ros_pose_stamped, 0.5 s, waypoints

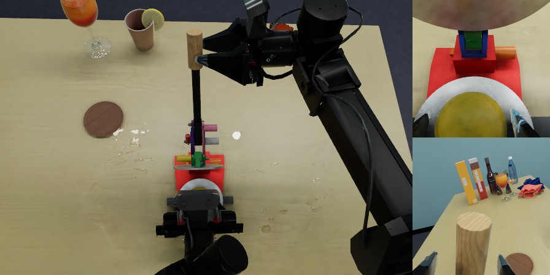R 512 -9 313, -4 100 1, 93 4 -36, 45. L 340 2 37, 88 1 -48, 1 -100 1, 67. Camera 158 -11 746, 42 0 -91, -1 -100 0
right_pose: {position: {x: 0.5119, y: -0.0094, z: 0.3127}, orientation: {x: -0.572, y: -0.409, z: -0.392, w: 0.593}}
right_gripper: {position: 0.0455}
left_pose: {position: {x: 0.3401, y: 0.0018, z: 0.0372}, orientation: {x: -0.860, y: -0.008, z: -0.511, w: 0.001}}
left_gripper: {position: 0.0674}

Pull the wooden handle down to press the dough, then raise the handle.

right_pose: {position: {x: 0.5134, y: 0.0028, z: 0.3135}, orientation: {x: -0.577, y: -0.401, z: -0.394, w: 0.593}}
right_gripper: {position: 0.0468}
left_pose: {position: {x: 0.3096, y: 0.0068, z: 0.0562}, orientation: {x: -0.870, y: 0.007, z: -0.494, w: -0.004}}
left_gripper: {position: 0.0689}
